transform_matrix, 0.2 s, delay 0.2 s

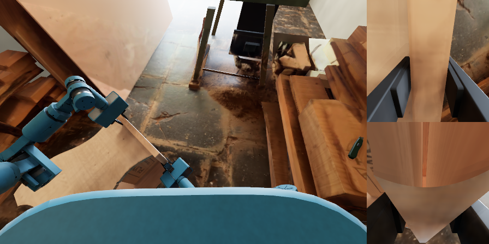R 390 92 456, 73 53 -43, 66 -70 27, 28. L 535 292 642, 24 -15 -96, 70 -66 28, 28. Base. Camera 65 -1 1262, 59 -1 -81, -2 -100 -1
right matrix: 0.161 0.662 0.732 0.390 0.480 -0.700 0.528 0.092 0.862 0.266 -0.431 0.456; gripper: 0.028
left matrix: 0.674 0.699 0.239 0.535 0.737 -0.658 -0.154 0.292 0.049 0.280 -0.959 0.642; gripper: 0.028
base: 0.000 0.000 0.000

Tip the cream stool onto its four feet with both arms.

right matrix: 0.142 0.661 0.737 0.385 0.497 -0.692 0.524 0.099 0.856 0.291 -0.427 0.466; gripper: 0.017
left matrix: 0.672 0.697 0.251 0.528 0.739 -0.654 -0.164 0.300 0.049 0.296 -0.954 0.649; gripper: 0.017
